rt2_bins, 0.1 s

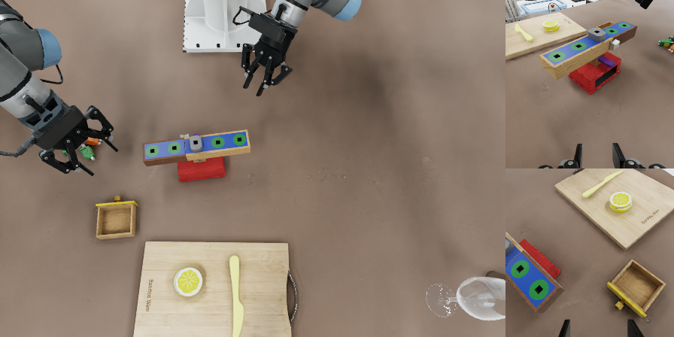R 532 -274 132, 25 39 -89, 73 -68 -10, 67. L 317 64 88, 54 -42 -73, -61 -79 0, 38. Camera 848 10 803, -39 5 -92, 5 100 4

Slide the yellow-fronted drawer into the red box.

0 131 128 124 126 129 116 62 128 128 128 128 128 128 146
